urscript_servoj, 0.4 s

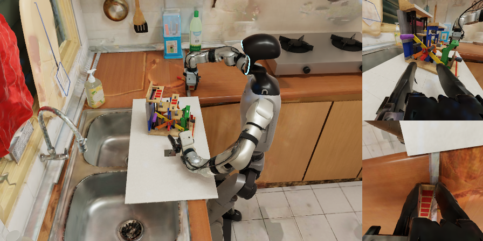R joints -77 -70 91 41 13 -12 76, 307 -309 21, 0 0 -100, 100 6 0, 27. L joints -30 63 -70 14 -77 -43 -38, 313 119 67, 55 -84 -1, -84 -55 3, 39. Camera 143 1033 919, 12 -76 -64, -99 -16 0
servoj([-1.3483, -1.2156, 1.5827, 0.7231, 0.2183, -0.2139, 1.3209]) # right
rq_move(160) # right
servoj([-0.5166, 1.1056, -1.2208, 0.2479, -1.3399, -0.7498, -0.6605]) # left
rq_move(117) # left

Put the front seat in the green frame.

servoj([-1.4381, -1.2524, 1.5644, 0.6169, 0.2274, -0.1833, 1.4026]) # right
rq_move(255) # right
